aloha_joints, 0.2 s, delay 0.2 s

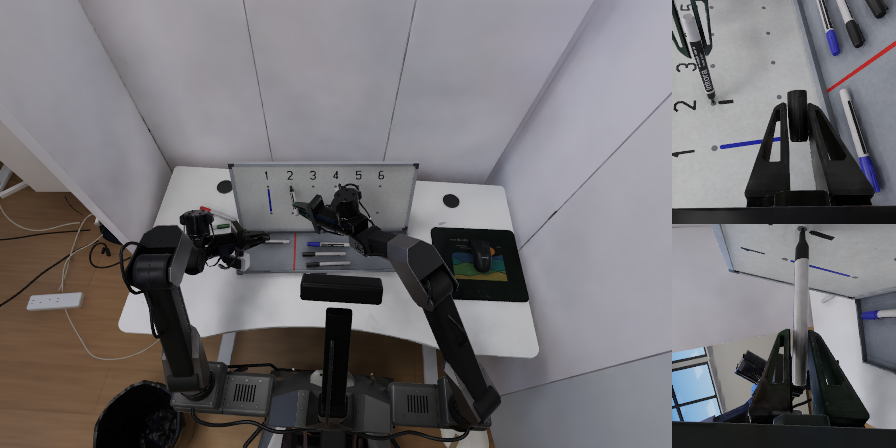R joints 43 135 -99 -21 18 82, 437 133 212, 43 85 -29, -19 -23 -96, 13. L joints 7 111 -36 -39 -61 107, 370 229 147, 47 -81 -35, -47 10 -88, 15. Camera -109 5 1059, 51 2 -86, 8 -100 3
[0.125, 1.929, -0.621, -0.679, -1.066, 1.872, 0.16, 0.743, 2.356, -1.731, -0.364, 0.312, 1.425, 0.14]

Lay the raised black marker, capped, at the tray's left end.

[0.125, 1.929, -0.621, -0.679, -1.066, 1.872, 0.00, 0.749, 2.376, -1.554, -0.563, 0.307, 1.421, 0.00]
